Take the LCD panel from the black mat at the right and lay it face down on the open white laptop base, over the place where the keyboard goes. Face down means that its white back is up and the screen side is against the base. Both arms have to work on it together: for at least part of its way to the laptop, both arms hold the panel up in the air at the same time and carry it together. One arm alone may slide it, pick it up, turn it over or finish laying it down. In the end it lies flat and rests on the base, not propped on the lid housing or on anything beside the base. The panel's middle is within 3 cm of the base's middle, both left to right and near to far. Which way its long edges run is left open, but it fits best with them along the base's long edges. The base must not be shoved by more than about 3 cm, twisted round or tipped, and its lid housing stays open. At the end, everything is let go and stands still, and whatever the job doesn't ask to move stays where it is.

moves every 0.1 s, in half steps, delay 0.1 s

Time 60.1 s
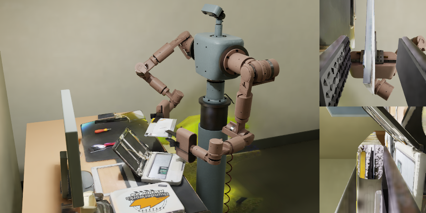C519 R492684700467501406501600501002e472637801 L509683662440499580501400500034e606680646

Re499490482 L501502504
Re496486478 L499500504
R503498495500496500498 L500500506e520502484
R501500496 L499500504e525502478
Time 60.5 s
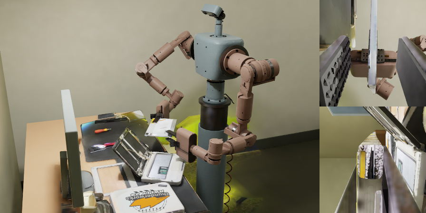C519 R492684699468500405501600500002e472636799 L509683662440500580501400500034e609680644

R501500496 L501502504
L499500504
L499500502502500499466
Re497490490 L501500502502500499466e510500491
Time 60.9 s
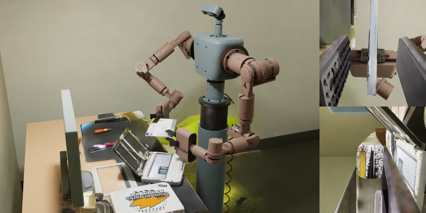C519 R492684699469500405500600500002e472636798 L509683663440500580500400500022e612681642

Re497490490 L500500500500500500491e510500491
hold
hold
hold
